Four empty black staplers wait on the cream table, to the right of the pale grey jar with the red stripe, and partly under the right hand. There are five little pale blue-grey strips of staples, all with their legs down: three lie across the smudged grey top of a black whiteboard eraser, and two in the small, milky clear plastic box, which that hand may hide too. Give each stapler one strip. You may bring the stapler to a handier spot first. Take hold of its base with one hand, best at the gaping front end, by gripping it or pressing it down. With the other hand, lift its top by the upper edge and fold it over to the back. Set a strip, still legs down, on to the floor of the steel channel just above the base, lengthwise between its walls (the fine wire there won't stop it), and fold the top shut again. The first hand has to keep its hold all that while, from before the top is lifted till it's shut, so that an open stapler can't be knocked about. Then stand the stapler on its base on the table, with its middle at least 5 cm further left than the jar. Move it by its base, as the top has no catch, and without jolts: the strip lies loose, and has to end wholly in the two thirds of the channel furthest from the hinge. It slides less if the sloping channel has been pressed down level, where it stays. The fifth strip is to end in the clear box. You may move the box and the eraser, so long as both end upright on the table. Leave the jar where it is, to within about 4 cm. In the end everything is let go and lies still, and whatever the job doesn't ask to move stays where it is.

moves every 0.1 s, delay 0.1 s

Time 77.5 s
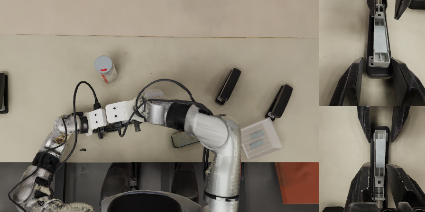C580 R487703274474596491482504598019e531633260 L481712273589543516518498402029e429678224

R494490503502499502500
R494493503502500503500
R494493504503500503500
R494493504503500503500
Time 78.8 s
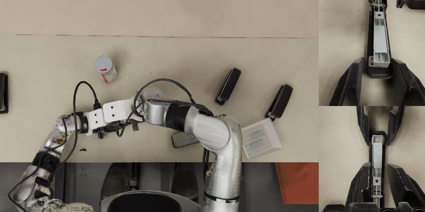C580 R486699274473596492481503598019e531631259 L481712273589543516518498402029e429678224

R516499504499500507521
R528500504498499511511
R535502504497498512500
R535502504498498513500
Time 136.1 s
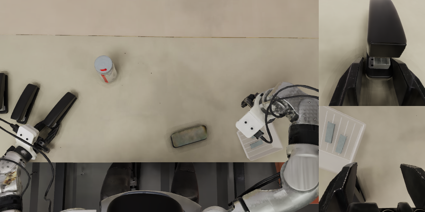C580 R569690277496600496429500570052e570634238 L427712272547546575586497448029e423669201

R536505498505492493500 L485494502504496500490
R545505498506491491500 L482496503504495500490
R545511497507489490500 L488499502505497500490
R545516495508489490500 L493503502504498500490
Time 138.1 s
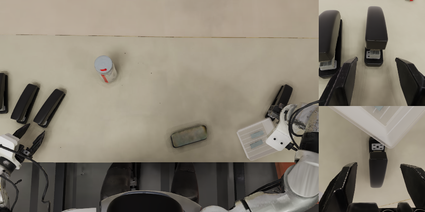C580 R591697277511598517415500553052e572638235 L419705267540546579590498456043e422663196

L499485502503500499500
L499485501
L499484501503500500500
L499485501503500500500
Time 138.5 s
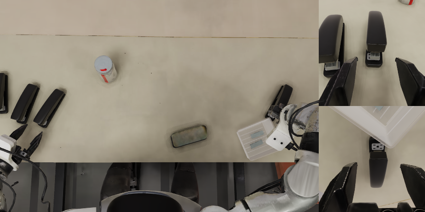C580 R591697277511598517415500553052e572638235 L418702266540545580590498456043e421662195

L499487502503500500500
L500489504504501499500
L500491504503500499500
L500493503
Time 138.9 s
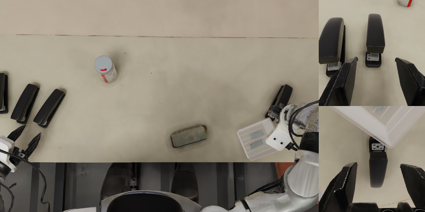C580 R591697277511598517415500553052e572638235 L418700266540545580590498456043e421660194

L499493503
L500493504503500500500
L500495503
L500496502
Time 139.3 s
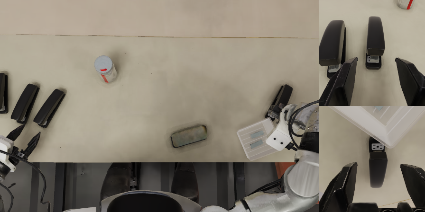C580 R591697277511598517415500553052e572638235 L418699266540544580590498456043e421660194

L500497502
L500498501
hold
hold
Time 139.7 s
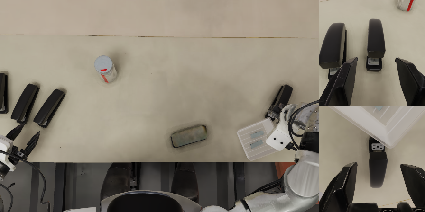C580 R591697277511598517415500553052e572638235 L418698266540543581590498456043e421660194

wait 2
R501505502500500500489
R503510504500500500489
R506521508501500499494
R509528510502500498500
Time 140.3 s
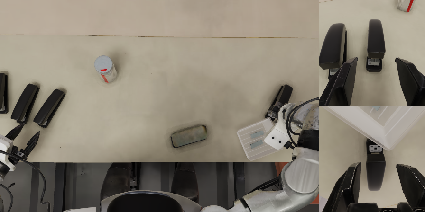C580 R591699278510598517415499552042e571639237 L418698267541543581590498456043e421660194

R511529511503500497500
R512526510503500497500
R511519506502501497500
R511513503501501497500
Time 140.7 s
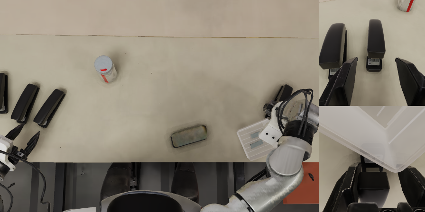C580 R592710282510598519414499551042e568646243 L418698266540543581590498456043e421660194

R500500500500500500500
R500500500500500500500
R503490495
R499492498
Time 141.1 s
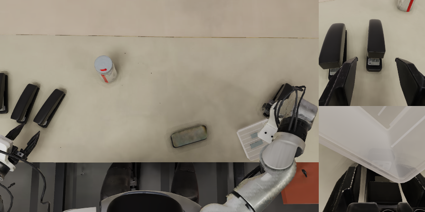C580 R592713282511598518414500551042e565649245 L418698266540543581590498456043e421660194

R498495500e502496497
R499497501
R499497501
R501497501
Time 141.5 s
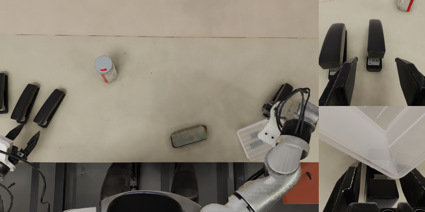C580 R591711282510598518414499550042e567647244 L418698266540543581590498456043e421660194

R501497501
R502498500
hold
hold
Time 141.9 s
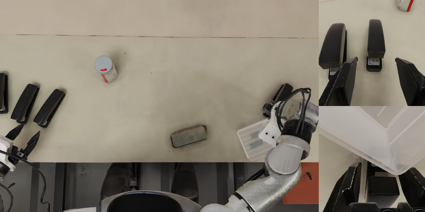C580 R592711282510598518414499551042e567647244 L418698266540543581590498456043e421660194

R500500500
R500501501500501499500
R500502501
R500503502501502500500
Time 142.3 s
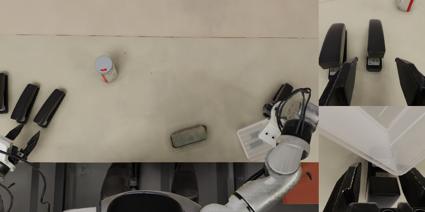C580 R592711282511598518414500551042e567647244 L418698266540543581590498456043e421660194

R500504502
R500505502501502499500
R500505502
R499505502501502499500
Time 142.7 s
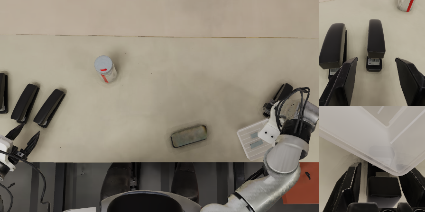C580 R592712282512598518415500553042e567648244 L418698266540543581590498456043e421660194

R500505501
R499505502
R500503501
R501502500
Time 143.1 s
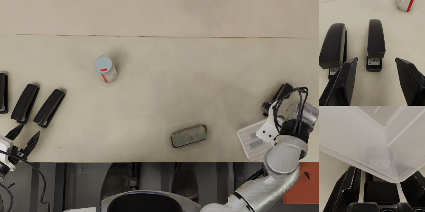C580 R592713283513597519416500554042e567648244 L418698266540543581590498456043e421660194

R500502499
R500502498
R500502499500501500460
R500501499500501500460
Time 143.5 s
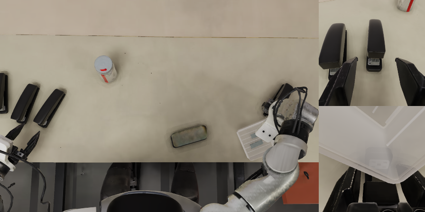C580 R592713283513597519416501554036e567648244 L418698266540543581590498456043e421660194

R499500501500501500472
R499501501500500500472
R500501500500500500472
hold
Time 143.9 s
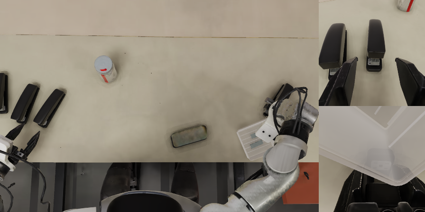C580 R592713283514597519416501555029e567648244 L418698266540543581590498456043e421660194

R499500500
hold
hold
R500498500
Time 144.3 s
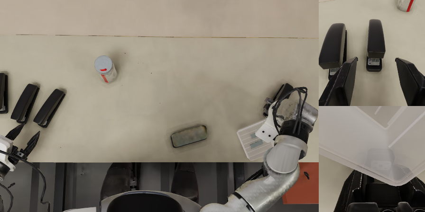C580 R592713283514597519416502554029e567648244 L418698266540543581590498456043e421660194

R500496500
R500493500
R500489500
R500488501
R501488502
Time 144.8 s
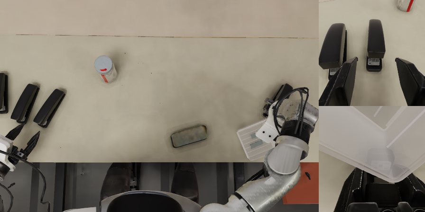C580 R592712282513598518416501554029e567648243 L418698266540543581590498456043e421660194

R501492502
R501494502
R502495502
R502495502
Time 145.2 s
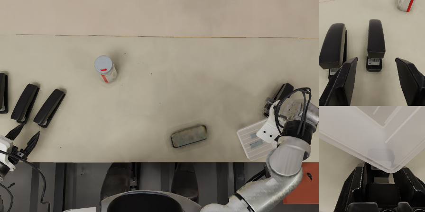C580 R592710282513598518416501554029e568647243 L418698266540543581590498456043e421660194

R502495502
R502495502
R501496501
R501498501
hold
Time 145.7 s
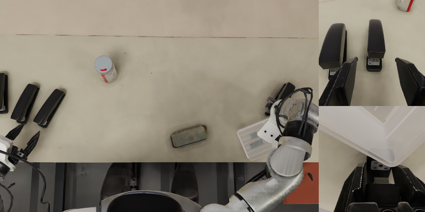C580 R592709283514597518416501554029e568646243 L418698266540543581590498456043e421660194

hold
hold
hold
R494500501500501500490
R489500503
